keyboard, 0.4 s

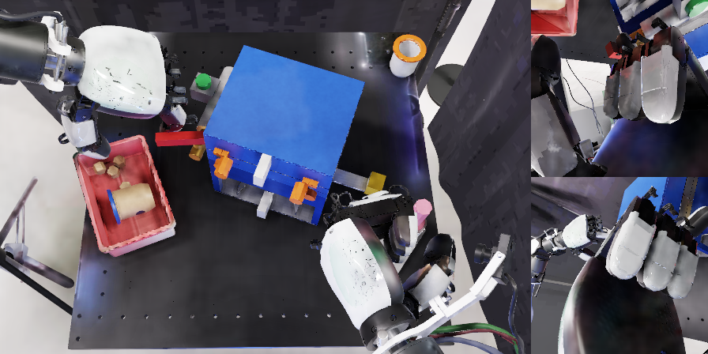R 164 548 189, 46 70 54, 76 0 -65, 54, tips 30 110 74, 32 30 81, 25 75 6, 39 75 -6, 52 74 -22. L -150 580 308, 6 94 -34, 92 8 39, 61, tips 21 -111 72, 20 -25 75, 23 -72 9, 39 -70 -3, 56 -67 -12. Camera 721, 1 92 40, 100 -1 0

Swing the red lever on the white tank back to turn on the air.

R> z5 L> d15 r5 s29 x2
